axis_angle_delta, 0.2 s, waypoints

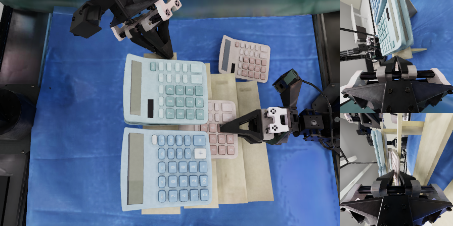R -53 -96 185, 0 100 -3, 0 -3 -100, 12. L 89 31 248, -57 -52 -64, 16 70 -70, 0. Camera -142 5 680, 24 4 -97, 1 -100 -4

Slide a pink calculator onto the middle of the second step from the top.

right position: -0.2 -0.4 0.1; rotation: 0.55 -0.10 0.83 0.9; gripper: 0.0
left position: -0.1 0.1 -0.5; rotation: 0.88 0.17 -0.43 1.3
